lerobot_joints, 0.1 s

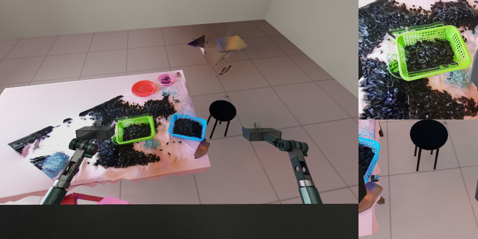R joints -100 76 98 -100 20 46 -9, 593 -416 407, 72 0 -69, 2 -100 2, 80. L joints -80 -90 102 -102 16 46 -17, 601 415 420, 74 2 -68, 1 -100 -2, 80. Torso joints 364. Base. Camera 109 1 1160, 59 0 -80, 0 -100 0
{"right_j1.pos": -100.0, "right_j2.pos": 76.4, "right_j3.pos": 98.4, "right_j4.pos": -100.5, "right_j5.pos": 20.1, "right_j6.pos": 46.4, "right_j7.pos": -9.1, "right_grip.pos": 100, "left_j1.pos": -80.0, "left_j2.pos": -89.9, "left_j3.pos": 102.1, "left_j4.pos": -101.9, "left_j5.pos": 15.8, "left_j6.pos": 46.2, "left_j7.pos": -17.0, "left_grip.pos": 100, "t1.pos": 364.0, "forward.pos": 0.0, "left.pos": 0.0, "turn_left.pos": 0.0}

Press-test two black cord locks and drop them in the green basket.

{"right_j1.pos": -100.0, "right_j2.pos": 76.4, "right_j3.pos": 98.4, "right_j4.pos": -100.5, "right_j5.pos": 20.1, "right_j6.pos": 46.4, "right_j7.pos": -9.1, "right_grip.pos": 100, "left_j1.pos": -80.0, "left_j2.pos": -89.9, "left_j3.pos": 102.1, "left_j4.pos": -101.9, "left_j5.pos": 15.8, "left_j6.pos": 46.2, "left_j7.pos": -17.0, "left_grip.pos": 100, "t1.pos": 364.0, "forward.pos": 10.0, "left.pos": 0.3, "turn_left.pos": -0.4}
